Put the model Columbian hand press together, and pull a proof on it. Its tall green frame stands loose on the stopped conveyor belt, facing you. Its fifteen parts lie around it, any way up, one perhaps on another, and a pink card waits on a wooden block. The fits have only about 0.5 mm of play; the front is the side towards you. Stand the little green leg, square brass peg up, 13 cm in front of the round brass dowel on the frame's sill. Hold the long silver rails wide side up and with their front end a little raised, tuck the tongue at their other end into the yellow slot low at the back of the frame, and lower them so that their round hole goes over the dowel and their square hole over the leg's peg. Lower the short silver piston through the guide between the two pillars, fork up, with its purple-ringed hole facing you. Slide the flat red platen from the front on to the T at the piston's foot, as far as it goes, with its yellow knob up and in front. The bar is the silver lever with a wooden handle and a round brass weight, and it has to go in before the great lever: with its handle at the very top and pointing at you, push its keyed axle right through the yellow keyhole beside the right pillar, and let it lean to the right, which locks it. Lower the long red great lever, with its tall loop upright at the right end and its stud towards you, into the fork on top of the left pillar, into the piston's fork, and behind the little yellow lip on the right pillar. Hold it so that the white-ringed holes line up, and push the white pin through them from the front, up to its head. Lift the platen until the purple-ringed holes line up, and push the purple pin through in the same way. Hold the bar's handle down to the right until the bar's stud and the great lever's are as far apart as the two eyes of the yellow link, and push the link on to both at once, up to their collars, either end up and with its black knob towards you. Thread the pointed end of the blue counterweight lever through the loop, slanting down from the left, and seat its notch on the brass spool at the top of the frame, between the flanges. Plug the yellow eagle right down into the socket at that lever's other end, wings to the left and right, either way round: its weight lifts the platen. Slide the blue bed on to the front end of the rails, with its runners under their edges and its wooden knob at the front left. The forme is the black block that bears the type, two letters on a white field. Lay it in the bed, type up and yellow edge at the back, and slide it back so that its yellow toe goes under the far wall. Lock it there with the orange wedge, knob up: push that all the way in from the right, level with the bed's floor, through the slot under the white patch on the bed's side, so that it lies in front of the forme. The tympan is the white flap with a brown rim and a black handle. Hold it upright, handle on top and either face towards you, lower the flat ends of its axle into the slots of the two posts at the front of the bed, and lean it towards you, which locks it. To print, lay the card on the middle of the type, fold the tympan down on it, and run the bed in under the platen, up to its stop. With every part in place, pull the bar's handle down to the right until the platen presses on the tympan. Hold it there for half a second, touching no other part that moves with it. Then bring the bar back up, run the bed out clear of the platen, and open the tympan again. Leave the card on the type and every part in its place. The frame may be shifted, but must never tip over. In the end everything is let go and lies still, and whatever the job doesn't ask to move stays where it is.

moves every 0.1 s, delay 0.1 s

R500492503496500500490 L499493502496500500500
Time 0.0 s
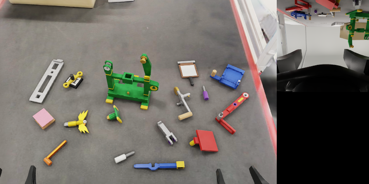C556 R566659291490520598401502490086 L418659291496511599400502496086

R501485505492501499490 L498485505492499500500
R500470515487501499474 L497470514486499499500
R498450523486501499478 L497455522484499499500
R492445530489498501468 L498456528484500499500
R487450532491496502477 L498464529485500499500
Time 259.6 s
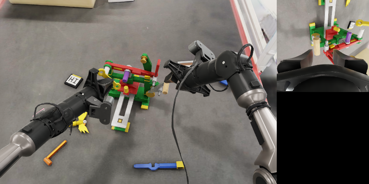C556 R526646353449580531419443515041 L480646354555534576516406530014

L534525505502510505490
L535527503502511506490
L537529502504512506490
L534526501503511505490
L535527499505511506490
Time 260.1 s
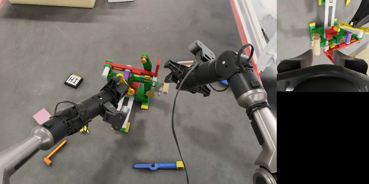C556 R526646353449580531419443515041 L492655354562537569534408519014

L536527498505511506490
L532523498505510504490
L529521498504509503490
L526518498504508502490
L519513499502505500490
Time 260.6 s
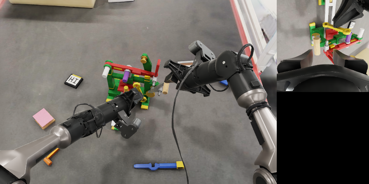C556 R526646353449580531419443515041 L503663352567540562548412504014

L518512499502504499490
L518511499502504499490
L518511499502504499490
L515508499500503498490
L513506502500503498490
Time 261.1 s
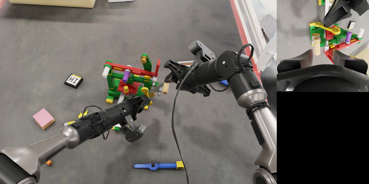C556 R526646353449580531419443515041 L508668351569541559554416495014

L512505504500502498490
L513505504501503498490
L513507504500503499490
L513507504501503499490
L512506503
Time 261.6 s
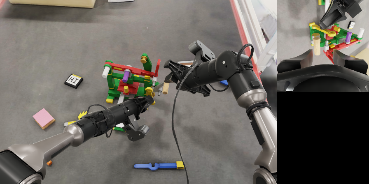C556 R526646353449580531419443515041 L511668352571541558556418489014

L509505502499501497490
L507504501498500497490
L505503501498500496490
L505503501498500496490
L505503501497500496490
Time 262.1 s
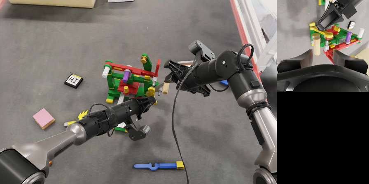C556 R526646353449580531419443515041 L513669352571541557557419487014

L504502500498499496490
L503500500498499497490
L502499500
hold
hold
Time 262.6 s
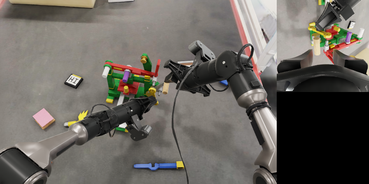C556 R526646353449580531419443515041 L514670353572540557555417489014

hold
R501505502500500499500
R502508504499500498500
R502510505
R502511506
R503510506499501498500
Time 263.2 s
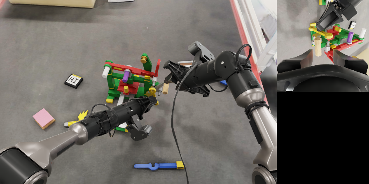C556 R526647354449581531419443516041 L514670353572540557555417489014

R504509506
R504509506500501497500
R504507505
R503505503
R502503502
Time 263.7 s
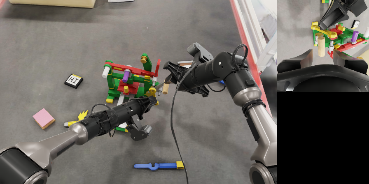C556 R527650356451581531419444517041 L514670353572540556555417489014

R501502501
R501502501
R501502501
R501501500
hold
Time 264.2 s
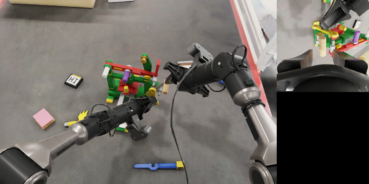C556 R527651356452582531418445517041 L514670353572540556555417489014

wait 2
R494504499499499501500
R488508498498498501500
R489508498
R488510500499499501492
R489510502499499502492
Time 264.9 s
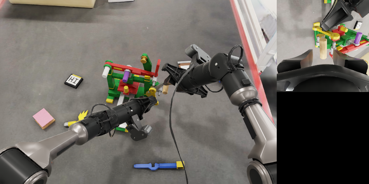C556 R526653356452583529418446517039 L514670353572540556555417489014

R490510502
R491509501
R493507502500500501490
R495506503501500500490
R496506504501500500495
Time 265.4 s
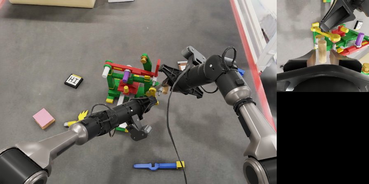C556 R524657358451582530418445517024 L514670353572540556555417489014

R496507504
R497506503
R497503501
R497500500
R497498499
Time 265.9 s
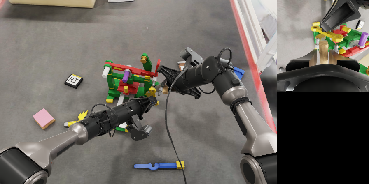C556 R523659359452582530418445518024 L514670353572540556555417489014

R497497499
R498498499
R499498499
R499498499
R499498499
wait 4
R507500502502501503500
R514501504504502506500
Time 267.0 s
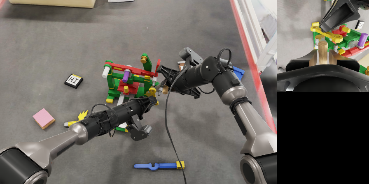C556 R523659359451582530418445517024 L514670353572540556555417489014

R518509501503502512500
R522516499502502515500
R519526496500500518500
R515532494498499518500
R508523495498499513500
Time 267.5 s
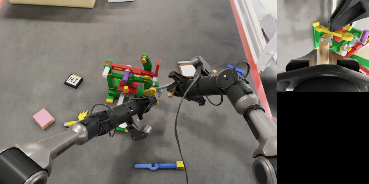C556 R530666358436569534431429515024 L514670353572540556555417489014

R503521493498498515500
R500523490498496518500
R499519490498496515500
R499519493498497514500
R497516493499497514500
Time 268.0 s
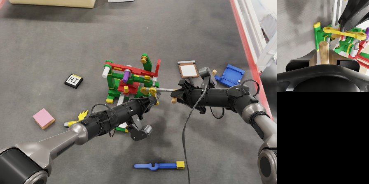C556 R532672358428559537442420513024 L514670353572540556555417489014

R497515493499496514500
R496512492498496513500
R494508492499496513500
R492506492499496513500
R491505493500495513500
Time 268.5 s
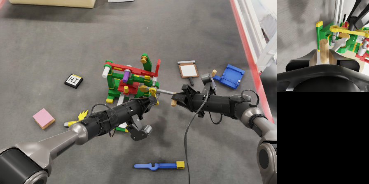C556 R533679359424550540449415511024 L514670353572540556555417489014

R490505493500495513500
R490504493500495513500
R491501491500495512500
R491497490499495511500
R492495489499494510500
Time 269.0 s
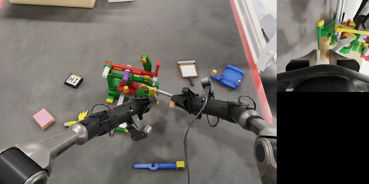C556 R533682360422546542453412509024 L514670353572540556555417489014

R492494489498494510500
R492494489498494510500
R492494489498494510500
R492494490498495508500
R492494491499495506500
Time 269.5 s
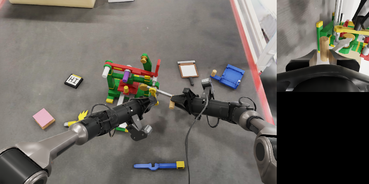C556 R533682360419543541457410509024 L514670353572540556555417489014

R493494492499496505500
R494495494500497504500
R496497496500498502500
R498498499
hold
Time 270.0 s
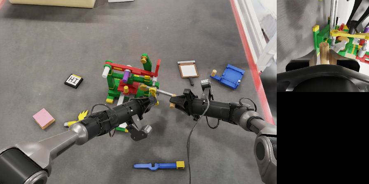C556 R531681358416540538460409508024 L514670353572540556555417489014

hold
L497501504500499500490
L494501507
L494501507500498500490
L495502509
L496502510
L497502509500498501490
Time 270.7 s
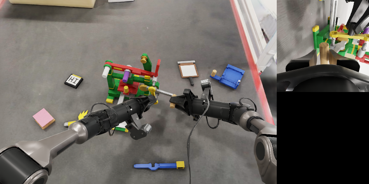C556 R531681358416540538460409508024 L514670354572540557555417489014

L500500506500499500490
L502499504
L503499503499500499490
L502500502
L501501501
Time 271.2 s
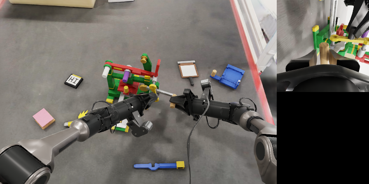C556 R531681358416540538460409508024 L515670356572539557554416489014

hold
hold
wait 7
L499504502
L499506503
L499508503499500501490
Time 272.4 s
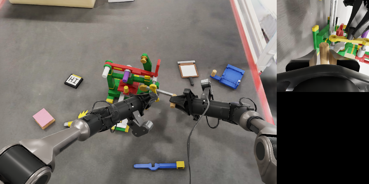C556 R531681358416540538460409508024 L515671356572540557554416490014

L499504504
L499503505
L499504506
L499504506
L500500500500500500490
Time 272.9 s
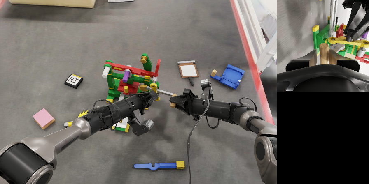C556 R531681358416540538460409508024 L515670358572539557554416490014

L500500500
hold
hold
L499502502
L499503503500500501490
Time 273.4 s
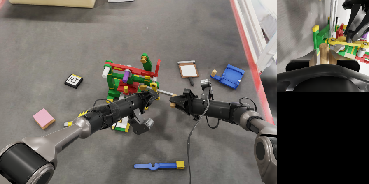C556 R531681358416540538460409508024 L515670358572539557554416490014

L499502505
L499502505500499502490
L499502506
L499502506
L500501505
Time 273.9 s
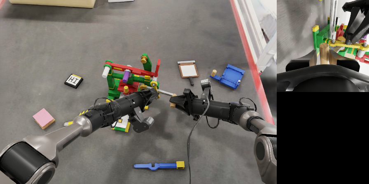C556 R531681358416540538460409508024 L516670360572540557555417489014

L500499503500500500490
L499499503
L499500502
L499499502
L499500502
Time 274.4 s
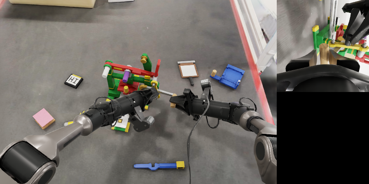C556 R531681358416540538460409508024 L516670360572540557555417490014

L499500502
L499499502
L499499502
L499500502
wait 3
R500498499500500500508 L500499497500500500514
R501495498501499499508 L502498494
R508492494501499499507 L502498494500500500496
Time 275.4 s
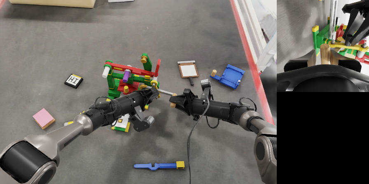C556 R531681358416540538460409508029 L516670361572540557555417489022

R515488490 L502499494499500500487
R522484487501500498500 L501500494499500500493
R527485484500500496500 L501500494
R528485484501501489500 L502500493499501500517
R528486484501502483500 L502500493498501500517
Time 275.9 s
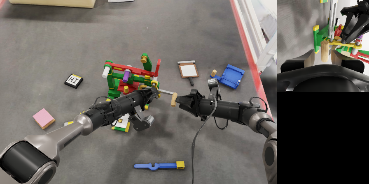C556 R538675353418544537455411506034 L516670361572539557555417488023

R529485485503504478500 L501499495498500500517
R532486488504506476500 L501499496499500500509
R536485491505508475500 L499499498
R539484494506510475500 L496499501500499499500
R542482497508512475500 L488496495
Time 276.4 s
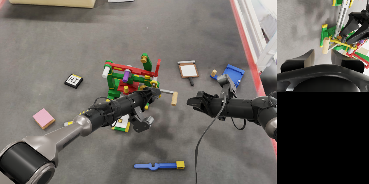C556 R546667347433562540432426501034 L516670360572540557555417489039

R545480499510513476500 L482493487500500498500
R540478497512512476500 L483492483498498499500
R536477494513511476500 L487493483496496499500
R533478490512509476500 L494496484492490498500
R531478487512507476500 L498502485487485498500
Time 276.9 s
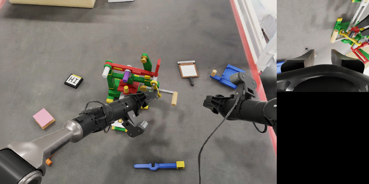C556 R558655338459576551412453499034 L510666353569541559554416494039

R529482482510506476500 L501507483485484498500
R527484478509505477500 L500510482484485498500
R522489487508505483500 L499510487487489499500
R522490487508505484500 L498512484487490500500
R523489485508505484500 L499513480486490500500
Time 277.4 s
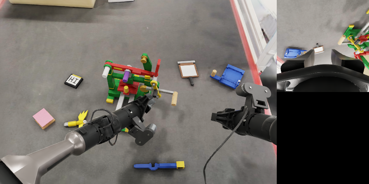C556 R563649325478581554403475497034 L510667347559551563551416519039

R522488488508505485500 L499513481488492500500
R525488488509506485500 L499515477486492501500
R528489487509506485500 L498518473484491501500
R525491494509506487500 L498517476486493502500
R518493506508504491500 L501516476486493502496
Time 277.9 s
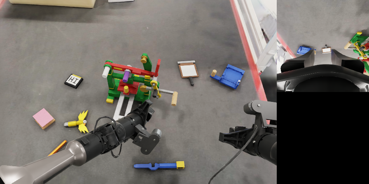C556 R569646311493583556400491501034 L509670337551562560546422542039

R512495516508503494500 L503515475485492502500
R509496521508502495500 L504517479485492502500
R508496522508501495500 L504517486487493501500
R508496523508501496500 L504518492489493501500
R508496523508501496500 L503521494489494502500
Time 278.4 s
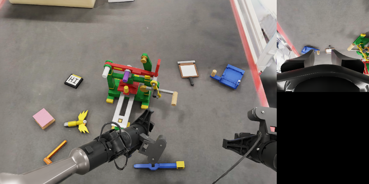C556 R571646308497583556400495503034 L509674327544573552540432561036

R506495522508501497500 L506524493486491502500
R504494520507501498500 L508526492483489501500
R502493516507500499500 L511526489480487501500
R501493512506500499500 L512526487480487501500
R500493508505500499500 L512525484479488501500
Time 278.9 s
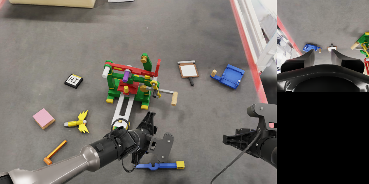C556 R573646312500581558400498503034 L513679323538582541528447580036

R500496504 L512525481478488502500
R500498502 L513524478478488502500
L514522475477489502500
L508518482484493502500
L507515483486494502500
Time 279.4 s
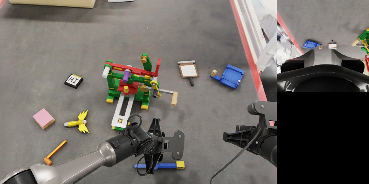C556 R573645313501579561400499504034 L520685313535591521511474596036

L507513484487495503500
L508513484487495503500
L506513485488497503500
L503513487490497503500
L501512489491497504500
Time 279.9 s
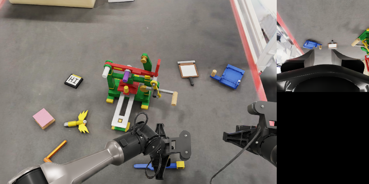C556 R573645313501579561400499504034 L524686308535593511504486599036

L501511489491497504500
L501511489491498504500
L500511489491498504500
L500511489491498504500
L498511491493499504500
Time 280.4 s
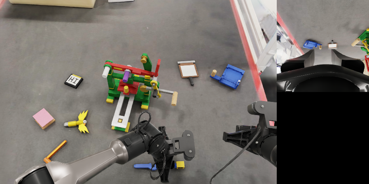C556 R573645313501579561400499504034 L526687305535594505499495600036

L496511494495500504500
L495510496497501504500
L495510496497501504500
L495510496497501504500
L495510496497501504500
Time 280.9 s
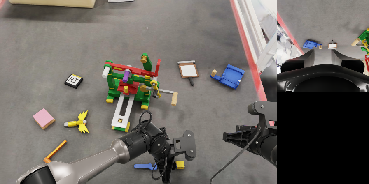C556 R573645313501579561400499504034 L527687304534594502498498600036

L495508497498501504500
L497505498
L498502499
hold
hold
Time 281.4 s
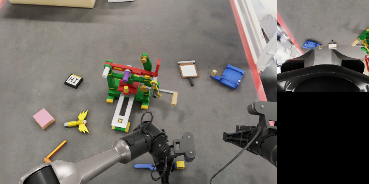C556 R573645313501579561400499504034 L526689303531595500498501600036

hold
hold
hold
L502503503501500499500
L505506506503500499500
L507512505
